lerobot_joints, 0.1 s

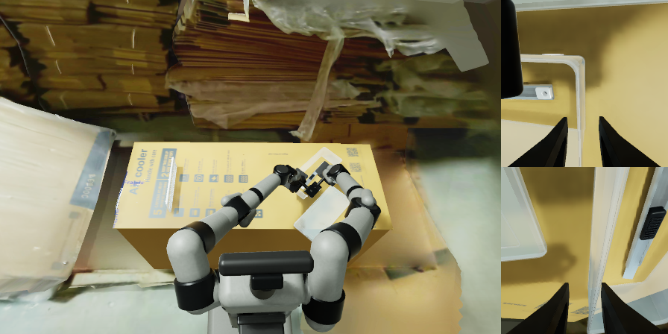R joints -49 36 -61 -50 -57 -14 -36, 565 -359 55, 38 -23 -90, 71 69 13, 26. L joints -35 -28 -39 -34 -69 -7 -63, 498 -203 62, 7 -23 -97, -68 70 -21, 26. Camera -155 47 1221, 55 -3 -83, -2 -100 2
{"right_j1.pos": -48.9, "right_j2.pos": 36.0, "right_j3.pos": -60.9, "right_j4.pos": -49.6, "right_j5.pos": -56.8, "right_j6.pos": -14.0, "right_j7.pos": -36.3, "right_grip.pos": 29, "left_j1.pos": -34.7, "left_j2.pos": -28.4, "left_j3.pos": -39.5, "left_j4.pos": -34.4, "left_j5.pos": -69.5, "left_j6.pos": -6.5, "left_j7.pos": -63.4, "left_grip.pos": 29}

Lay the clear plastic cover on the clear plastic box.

{"right_j1.pos": -49.1, "right_j2.pos": 37.2, "right_j3.pos": -61.6, "right_j4.pos": -51.9, "right_j5.pos": -54.2, "right_j6.pos": -11.9, "right_j7.pos": -37.3, "right_grip.pos": 30, "left_j1.pos": -35.8, "left_j2.pos": -26.9, "left_j3.pos": -42.7, "left_j4.pos": -36.2, "left_j5.pos": -65.7, "left_j6.pos": -5.3, "left_j7.pos": -63.8, "left_grip.pos": 30}
